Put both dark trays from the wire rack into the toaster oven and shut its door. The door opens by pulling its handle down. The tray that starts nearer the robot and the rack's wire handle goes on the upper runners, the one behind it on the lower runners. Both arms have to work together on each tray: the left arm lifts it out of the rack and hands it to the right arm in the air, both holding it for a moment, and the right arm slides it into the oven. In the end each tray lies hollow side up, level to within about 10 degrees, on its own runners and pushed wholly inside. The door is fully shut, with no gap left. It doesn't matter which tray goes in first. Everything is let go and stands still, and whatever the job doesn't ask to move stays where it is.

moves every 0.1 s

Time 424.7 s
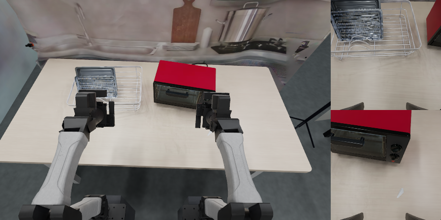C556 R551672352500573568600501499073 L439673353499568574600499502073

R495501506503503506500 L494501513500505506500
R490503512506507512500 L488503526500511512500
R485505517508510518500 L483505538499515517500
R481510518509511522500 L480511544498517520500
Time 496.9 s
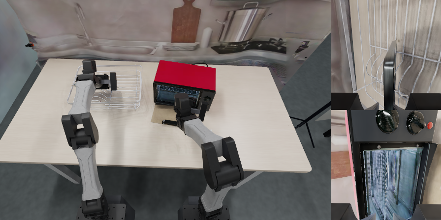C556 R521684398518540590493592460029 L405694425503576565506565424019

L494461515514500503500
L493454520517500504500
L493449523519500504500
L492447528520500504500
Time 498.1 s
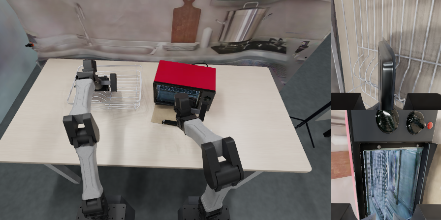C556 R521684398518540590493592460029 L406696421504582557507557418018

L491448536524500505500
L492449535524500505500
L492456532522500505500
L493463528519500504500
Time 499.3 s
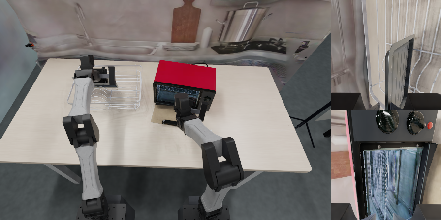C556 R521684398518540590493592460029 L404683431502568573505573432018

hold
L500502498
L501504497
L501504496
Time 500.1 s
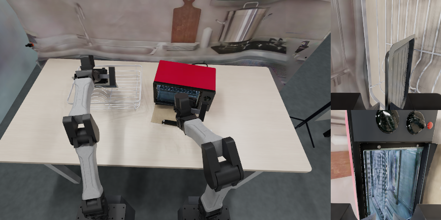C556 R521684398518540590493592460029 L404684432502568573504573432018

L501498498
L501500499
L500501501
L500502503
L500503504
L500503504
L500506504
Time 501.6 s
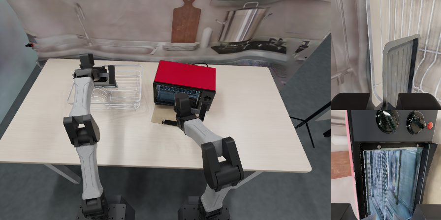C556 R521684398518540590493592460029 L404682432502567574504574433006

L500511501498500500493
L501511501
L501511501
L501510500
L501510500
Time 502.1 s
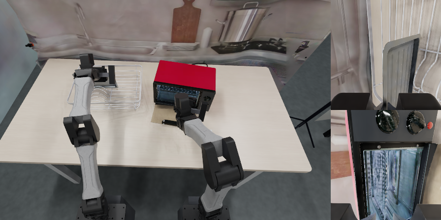C556 R521684398518540590493592460029 L404682433502566575504575434006

L501510499
L501510499
L501510499
L501510498
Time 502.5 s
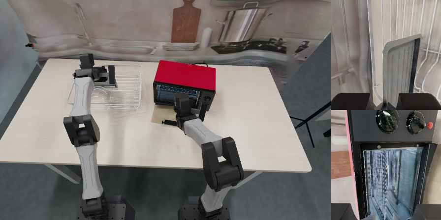C556 R521684398518540590493592460029 L404682433501566575504575434006

L501510498
L501510498
L500510497497500499494
L500510497497500499494
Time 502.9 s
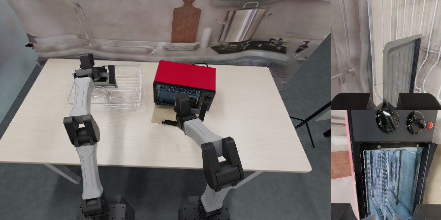C556 R521684398518540590493592460029 L404682433501566576504575434006

L500509497497500499494
L501510497497500499493
L501510497497500499493
L501509497497500499514
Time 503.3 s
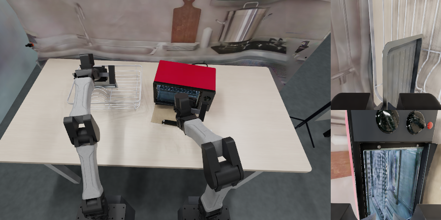C556 R521684398518540590493592460029 L404682434501565576504576435007

L500510496496500499506
L501510495496500499506
L501498495498500500493
L501487495
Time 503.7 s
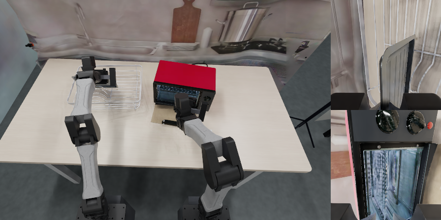C556 R521684398518540590493592460029 L404688434502569573504573431013

L501487495
L501486497
L500481503506500500500
L499478508509500501500
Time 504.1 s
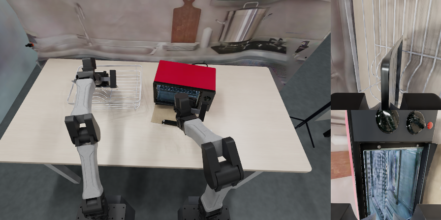C556 R521684398518540590493592460029 L404693430503574567505567426013

L499479510510500501500
L498472513513500501500
L498461516516500501500
L498455516516500501500
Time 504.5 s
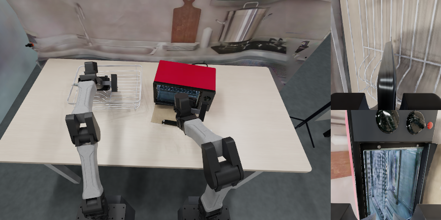C556 R521684398518540590493592460029 L404700429503577564505564423013

L498449516517500502500
L498447516517500502500
L498448516517500502500
L498449514516500501500
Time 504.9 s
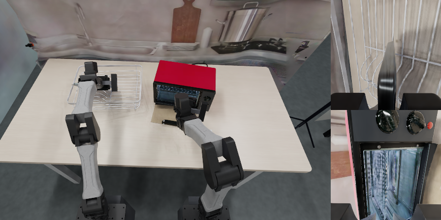C556 R521684398518540590493592460029 L404699430503576565505565424013

L498451513515500501500
L499459510512500501500
L499472508509501501500
L499487506505501500500
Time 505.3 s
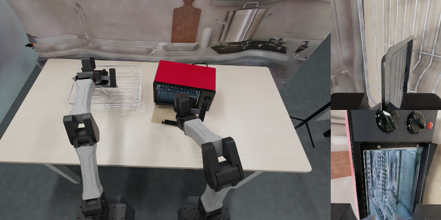C556 R521684398518540590493592460029 L404687433502567574505574433013

L499499503
L499506500
L499507499
L499507499
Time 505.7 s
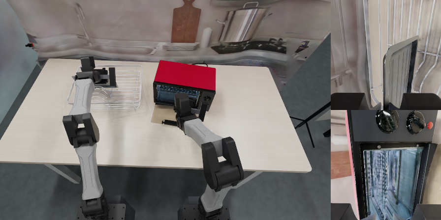C556 R521684398518540590493592460029 L404686434503565576505575435013

L499507499
L499507499
L499506499
L499506499
L500507499
L500506500
L500506500
L500505499499500500500
L501507499500500501500
L501507498501500501500
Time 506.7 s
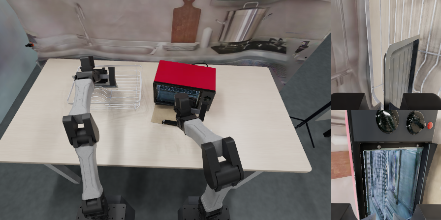C556 R521684398518540590493592460029 L404686434503565576505576435013

L501506498502500501500
L501495498505500501500
L501493498505500501500
L501493498504500501500
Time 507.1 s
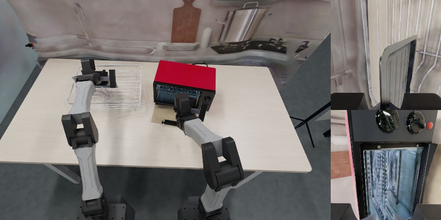C556 R521684398518540590493592460029 L404688433502564577504577436014

L501493499503500501500
L501494499
L501494499
L501493499
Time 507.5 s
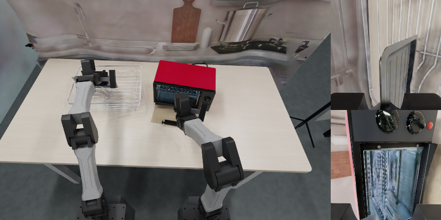C556 R521684398518540590493592460029 L404688433502563578504577437014

L500493499
L500494500
L501494500
L500494500
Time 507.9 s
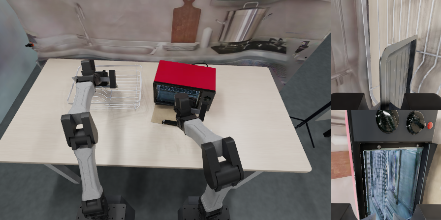C556 R521684398518540590493592460029 L404688433502563578504578437014

L501494500
L500494500
L501494500
L500494500
L500492500
L500490500
L500489500
L500487500
L499485500
L499483500
L499483500
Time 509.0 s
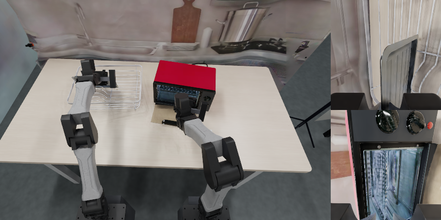C556 R521684398518540590493592460029 L404687433502563578504578437013

L500486500
L500491499
L500494498
L500494498
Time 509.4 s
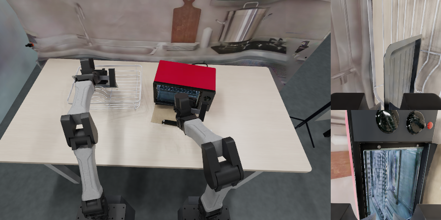C556 R521684398518540590493592460029 L404684433502561579504579439013

L500496499
hold
hold
L500504499
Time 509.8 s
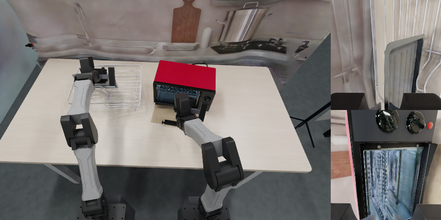C556 R521684398518540590493592460029 L404683433502561579504579439013

L500504500
L500504500
L500503500
L500503500
L500503500
L500503500
L500503500
L500503501
L500504501
L500505502
L500506502
L499507502501500500500
L499508503
L499508503
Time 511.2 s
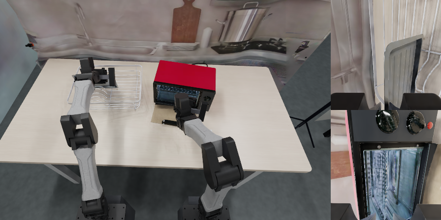C556 R521684398518540590493592460029 L404683433502562579504579438013

L500506503
L500505503
L500505503
L499505503
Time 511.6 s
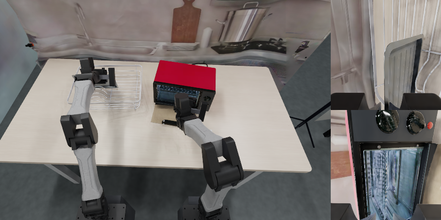C556 R521684398518540590493592460029 L404684433502561579503579439013

L499505502
L500504501
L500503501
hold
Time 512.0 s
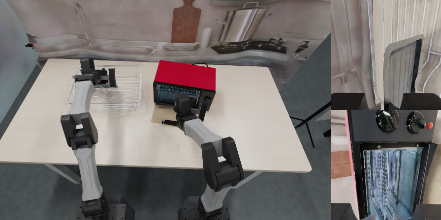C556 R521684398518540590493592460029 L404685434502561579503579439013

hold
hold
L500501500500500500494
L500501500500500500494
hold
